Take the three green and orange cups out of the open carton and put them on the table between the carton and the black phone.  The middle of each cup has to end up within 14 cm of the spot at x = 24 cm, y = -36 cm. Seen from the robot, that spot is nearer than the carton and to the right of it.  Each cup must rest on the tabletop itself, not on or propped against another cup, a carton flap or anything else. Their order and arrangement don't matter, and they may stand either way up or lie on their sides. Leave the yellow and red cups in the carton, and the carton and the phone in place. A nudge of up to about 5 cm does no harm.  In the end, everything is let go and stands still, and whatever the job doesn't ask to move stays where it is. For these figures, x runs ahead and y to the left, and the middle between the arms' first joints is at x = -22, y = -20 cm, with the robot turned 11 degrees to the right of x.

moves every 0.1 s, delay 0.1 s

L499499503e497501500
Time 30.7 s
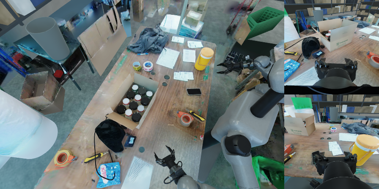C560 R668741460423557527531496595090e778711365 L528745291463561570588499547089e633711202

L497497513503502500500e489502499
L495493529506505499500e477504499
L493490541508507499500e465506499
L491486551509508498500e455506501
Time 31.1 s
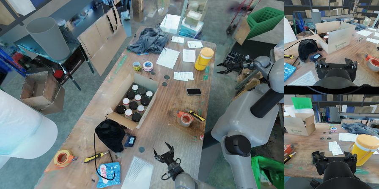C560 R668741460423557527531496595090e778711365 L527743299467557575590496543089e626712202

L492482560510509497500e446504504
L495479567510511497500e439500507
L498477572509512496500e434495512
L501476574508512496500e430488517
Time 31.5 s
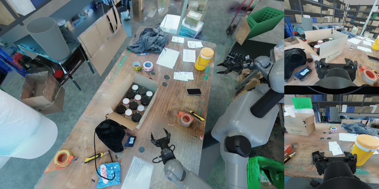C560 R668741460423557527531496595090e778711365 L525735325481547586595486529089e604712205

L504476574505512495500e429480523
L507477571502511495500e431471528
L508479568499509496500e435462533
L508483562496507497500e443454537
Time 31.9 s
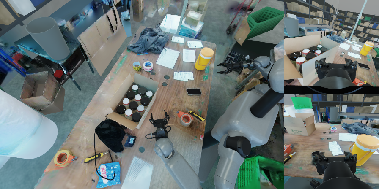C560 R668741460423557527531496595090e778711365 L528725355498542591597478512089e577703214

L507486556493506498500e450448540
L504490549491503499500e460441542
L497492540489500502500e472435541
L493493532489498504500e483435541
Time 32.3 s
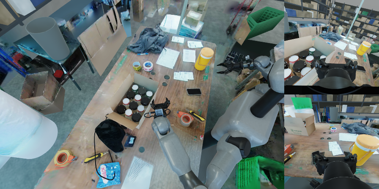C560 R668741460423557527531496595090e778711365 L532720377506551586597475508089e558682231

L488492525489496505500e492437539
L483492518489494506500e501440537
L480491513489492507500e507445534
L478490507491492507500e512451529
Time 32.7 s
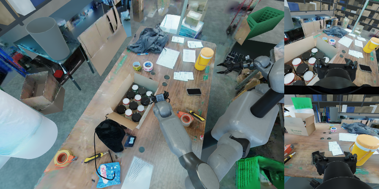C560 R668741460423557527531496595090e778711365 L528717387498564577597483517089e555657246

L479489503493493506500e514459524
L479489500494493506500e514468519
L484490500496494505500e511477514
L490493499498497503500e507486508
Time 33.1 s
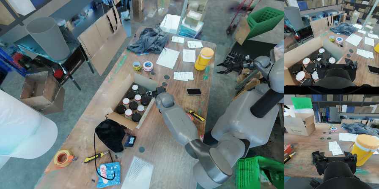C560 R668741460423557527531496595090e778711365 L521714389485570569596493527089e560642255

L495497499e503494503
L497498500
L498498500
L498498500
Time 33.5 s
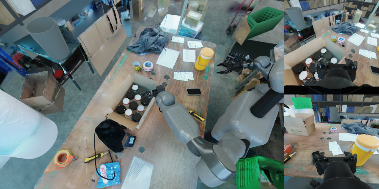C560 R668741460423557527531496595090e778711365 L519713388483571568596495529089e561639258

L499499500
L499499500
L499499500
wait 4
L496504501498499499500e499497507
L485517502495497498500e497493521
L472535503490496496500e493490541
L461549504487494494500e489491560
L456556509485493495500e488496576
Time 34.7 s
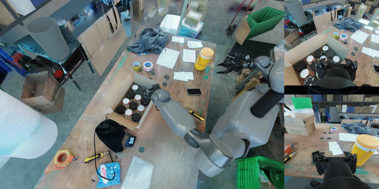C560 R668741460423557527531496595090e778711365 L513721390484578561594494533089e560636269

L457559515484495497500e489505587
L465559524485498498500e492515592
L474555533487499499500e497525591
L487550540489501500500e502532583
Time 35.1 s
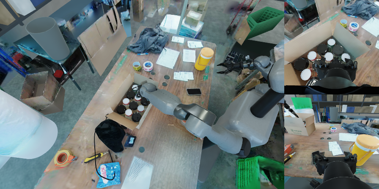C560 R668741460423557527531496595090e778711365 L499744398485589543592497538089e557638302

L498542543492504501500e505533570
L504532538495504500500e507529552
L503519524497503500500e505520531
L499508509e502509512
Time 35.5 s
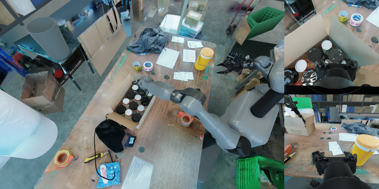C560 R668741460423557527531496595090e778711365 L500759413487593534594500534089e559649327

L498502501
hold
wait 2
L500505502
L500509503
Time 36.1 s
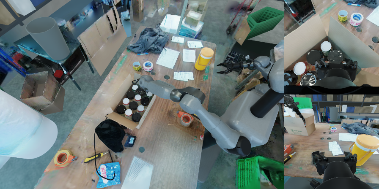C560 R668741460423557527531496595090e778711365 L499760415487593534594501533089e559651330

L500511503
L499509504
L499507504
L500506504e494506497
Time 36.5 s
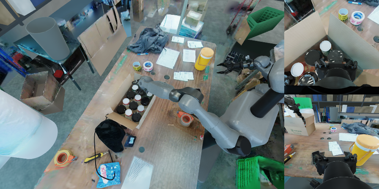C560 R668741460423557527531496595090e778711365 L499764415487593533594501534089e558654331

L500506504e494506496
L501505504
L500505503
L499505502
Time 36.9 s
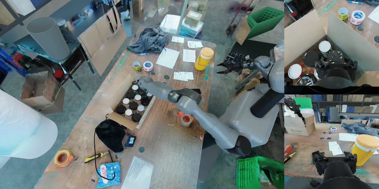C560 R668741460423557527531496595090e778711365 L499767417487593533594501533089e557656331

L500505502
L500504503
L500503503
L500504503
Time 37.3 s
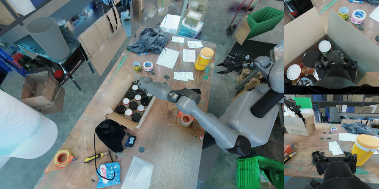C560 R668741460423557527531496595090e778711365 L499768417487593533594501534089e556658332

L500504503
L501504504
L501504504e496505497
L500504504e495505497
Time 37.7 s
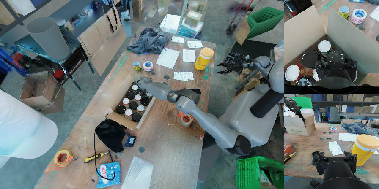C560 R668741460423557527531496595090e778711365 L499770418487593533594501533089e556659332

L500504502
L500502501
hold
hold
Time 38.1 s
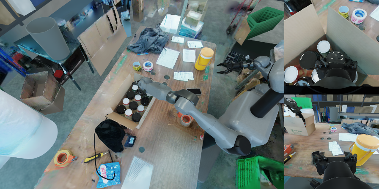C560 R668741460423557527531496595090e778711365 L499771419487593533594501533089e555661332

hold
L500500500501500500480
L500500500501500500480
L501500499500500500485
L501500500500500500487
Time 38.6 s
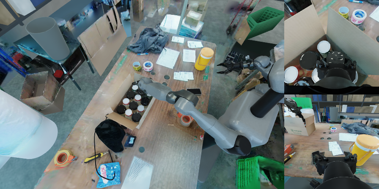C560 R668741460423557527531496595090e778711365 L498771419487593534594501534083e555661332

L501500500500500500487
L501500500500500500487
L501494500
L501488500
L500479500
L499474500
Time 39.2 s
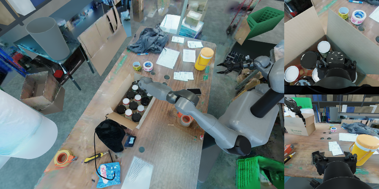C560 R668741460423557527531496595090e778711365 L499769418487593534594501534083e555659331

L500471501500506500490
L500470501500513500490
L496467501501516501490
L495464502502516501490
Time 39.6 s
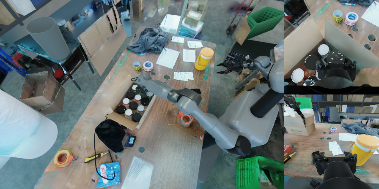C560 R668741460423557527531496595090e778711365 L500759418493593535598500521083e557656330

L496458501501514501490
L496453502501512501490
L496445503501513502490
L495443502501514502490
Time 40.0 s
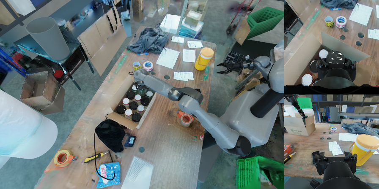C560 R668741460423557527531496595090e778711365 L500743418501593536600499501083e558653331

L497440502501512502490
L500440502501510502490
L515446500500509502490
L526450499500507502490
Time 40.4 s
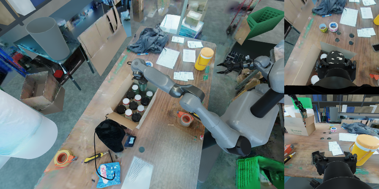C560 R668741460423557527531496595090e778711365 L502722417507593535599499484083e561651332

L539457496500507501490
L545465494500507500490e519459475
L549468493500508500490e518463473
L550467495501509499490
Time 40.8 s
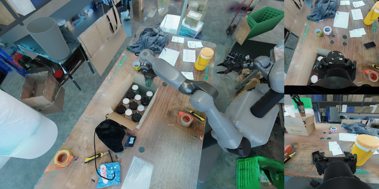C560 R668741460423557527531496595090e778711365 L516706415508593535597501474083e569637327

L549467494500509500490
L548467494500509500490
L549467494500509500490e518478479
L547467494500508500490e515481479
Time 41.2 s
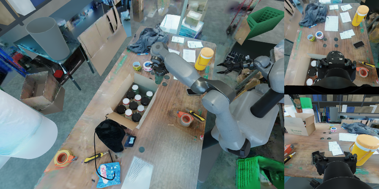C560 R668741460423557527531496595090e778711365 L535693413512593534593501463083e577626319

L530479497501505499490
L511492499
L501501498
hold
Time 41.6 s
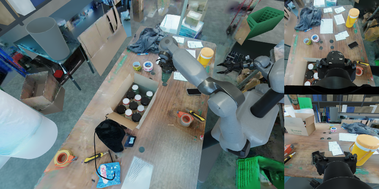C560 R668741460423557527531496595090e778711365 L544686412515593533591501458083e580622314

hold
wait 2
L501506502e499501501
L504527508499502501490e494506505
L511555514497504500490e487513511
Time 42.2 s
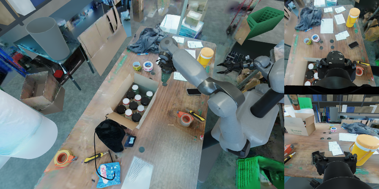C560 R668741460423557527531496595090e778711365 L544688413514593534591502458083e579623315

L521582518495505499490e480521517
L532599518495507499490e477527520
L546606516496509498490e475531521
L559606512497510498490e475535521
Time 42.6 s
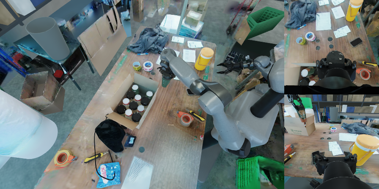C560 R668741460423557527531496595090e778711365 L551720421514595529587502451083e572631321

L568600507498511498490e476537520
L574587502500511497490e478537518
L573572498501510497490e481535515
L567554495502509497490e485530512
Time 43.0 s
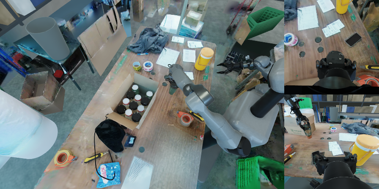C560 R668741460423557527531496595090e778711365 L575757424518594527580502440083e563644328

L554537495502506497490e489524508
L534521496501504498490e493515505
L515508497e497506502
L504502499
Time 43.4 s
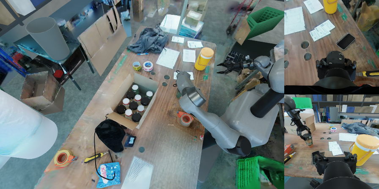C560 R668741460423557527531496595090e778711365 L593770423523593528575501434083e559652331

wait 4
L501502499
L501504499
L500505500
L500506500
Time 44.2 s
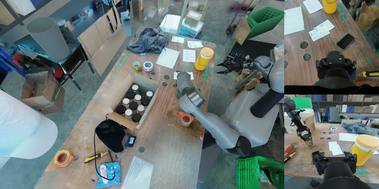C560 R668741460423557527531496595090e778711365 L593771423523593528575501434083e559653331

L500504500
L499502501
Le497503498
Le497503498
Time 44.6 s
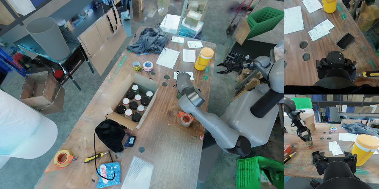C560 R668741460423557527531496595090e778711365 L594772423523593527575501434083e558654332

hold
hold
hold
L499500500500500500514
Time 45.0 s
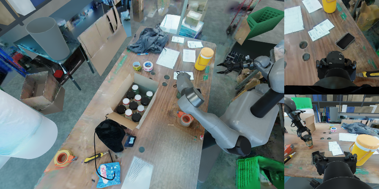C560 R668741460423557527531496595090e778711365 L594772423523593528575501434083e558655331

L499500500500500500507
L500500500500500500506
hold
hold
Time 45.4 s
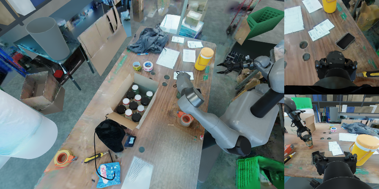C560 R668741460423557527531496595090e778711365 L593772423523593528575501434089e558654331

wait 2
L500485500
L500469500
L494454501502499500500
L490450498503499499500
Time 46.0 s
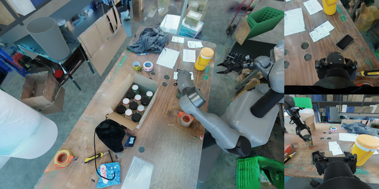C560 R668741460423557527531496595090e778711365 L593764423523593528575501434089e559651329

L475455494503499499500
L464461492503499499500
L456466492503498500500e500483474
L453467493503498500500e502485476
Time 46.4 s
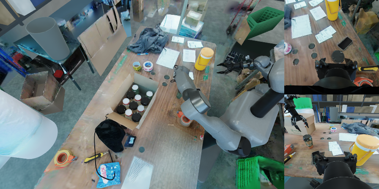C560 R668741460423557527531496595090e778711365 L583747420525592531576501435089e558644318

L452468492503498500500
L451468492503498500500
L453468491503498500500
L452468492502498499500
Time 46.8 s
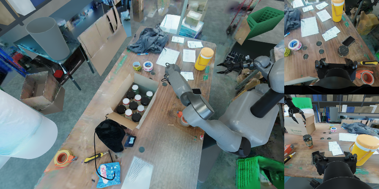C560 R668741460423557527531496595090e778711365 L566735416526590534577502436089e557640310

L451468492
L451467493502498500500
L451467493503498500500
L451467492503498499500
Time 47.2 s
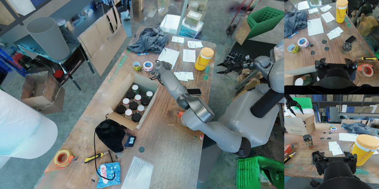C560 R668741460423557527531496595090e778711365 L548723413527589536578502437089e556640306

L469480495
L487494499
hold
hold
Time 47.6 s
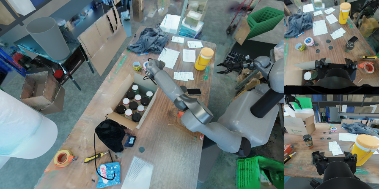C560 R668741460423557527531496595090e778711365 L538716411527588539579503438089e555641306

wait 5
L493505504501497499500e498504503
L474519515503489497500e493514510
L447538525504479495500e486528520
L424556526505471494500e482541526
L408568521504467496500e482549528
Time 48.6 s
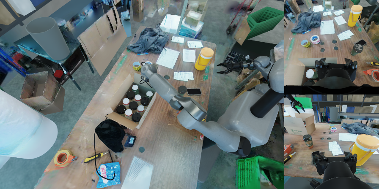C560 R668741460423557527531496595090e778711365 L525726419523584548589501455089e552648311

L403573509502466498500e484553527
L412569500501469501500e488550523
L429556492500476502500e492541516
L457534492499486502500e496527510
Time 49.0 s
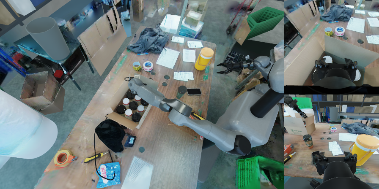C560 R668741460423557527531496595090e778711365 L491754424502582557600499498089e546667320

L480513496500494501500e499511504
L494499500
L498498500
L499498500
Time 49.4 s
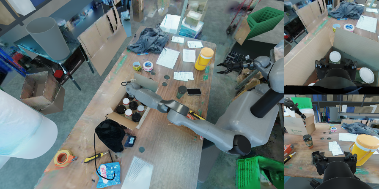C560 R668741460423557527531496595090e778711365 L483760422496582557600500507089e545672322

L499498500
L499498500
L499498500
hold
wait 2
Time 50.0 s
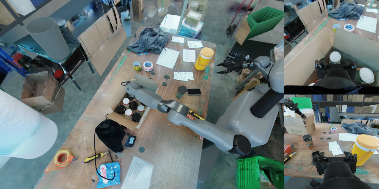C560 R668741460423557527531496595090e778711365 L483760422496582557600500507089e545672322

hold
L500503501500500500483
L500505503500500500483
L500507504499500500487
L500507504
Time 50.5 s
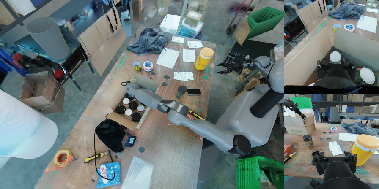C560 R668741460423557527531496595090e778711365 L483760423496582557600500507074e546673323

L500506503
L500506502
L500505503
L500505503
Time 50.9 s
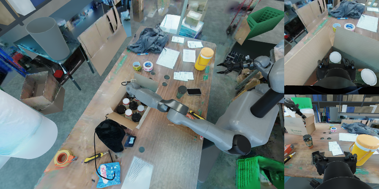C560 R668741460423557527531496595090e778711365 L483762424496582557600500507072e546675324

L500505503
L501505503
L501505504
L501505504
